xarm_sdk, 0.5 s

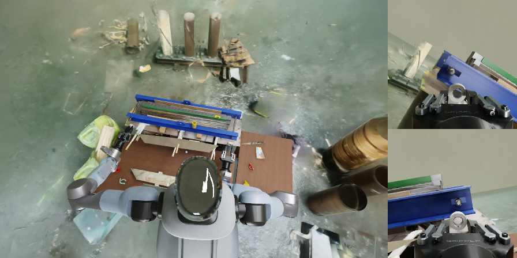R 435 -197 559, 98 -20 0, -20 -97 -17, 31. L 549 477 569, 94 -34 0, -29 -82 50, 31. Camera -101 0 1794, 46 3 -88, 4 -100 -2
right.set_servo_cartesian([434.8, -196.9, 559.4, -91.6, -80.2, -99.8])
right.set_gripper_position(256)
left.set_servo_cartesian([549.0, 477.2, 568.9, 90.5, -60.2, 69.7])
left.set_gripper_position(258)

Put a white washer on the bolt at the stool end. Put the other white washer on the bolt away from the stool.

right.set_servo_cartesian([434.9, -203.8, 580.2, -91.3, -80.5, -99.9])
right.set_gripper_position(0)
left.set_servo_cartesian([561.3, 490.6, 585.4, 89.4, -59.6, 75.3])
left.set_gripper_position(0)
